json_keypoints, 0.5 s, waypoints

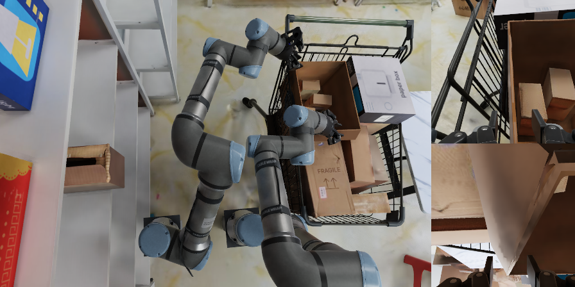R 346 -568 912, -2 -81 -59, 100 -2 -1, 40. L 665 -461 910, -3 -75 -66, -100 3 1, 40. Camera 74 3 1863, 26 -7 -96, -9 -99 5
{"right": {"points": [348.6, -471.2, 983.6, 316.0, -567.1, 912.7, 375.9, -568.5, 912.3]}, "left": {"points": [669.2, -371.3, 989.6, 635.3, -460.5, 910.9, 695.1, -462.4, 910.0]}}

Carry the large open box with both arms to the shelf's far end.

{"right": {"points": [348.7, -479.0, 976.9, 315.9, -574.9, 906.0, 375.6, -576.4, 905.5]}, "left": {"points": [669.1, -385.6, 977.3, 635.6, -474.8, 898.5, 695.1, -476.6, 897.8]}}
